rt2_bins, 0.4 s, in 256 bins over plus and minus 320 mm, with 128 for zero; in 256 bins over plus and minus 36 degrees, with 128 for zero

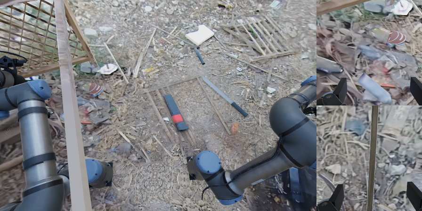R 245 -1011 156, 10 0 -99, -6 -100 0, 87. L 384 529 429, 48 0 -88, -2 -100 -1, 87. Camera -126 -45 1092, 47 -3 -88, -7 -100 -1

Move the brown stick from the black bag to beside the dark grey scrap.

0 107 133 93 129 143 118 0 128 128 128 128 128 128 2
